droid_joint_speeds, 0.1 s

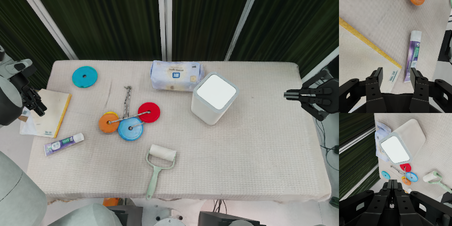R joints 27 -49 -50 -149 15 123 2, 399 -292 369, 33 68 -65, -83 -12 -55, 1. L joints 34 41 4 -89 -6 89 52, 415 553 93, -48 -45 -75, -65 -39 65, 45. Camera 113 18 871, 38 3 -92, 7 -100 0

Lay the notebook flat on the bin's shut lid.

[0.00, 0.00, 0.00, 0.00, 0.00, 0.00, 0.00, 1.00, 0.85, 0.78, -0.08, 1.15, -1.09, -0.60, -1.03, 0.47]
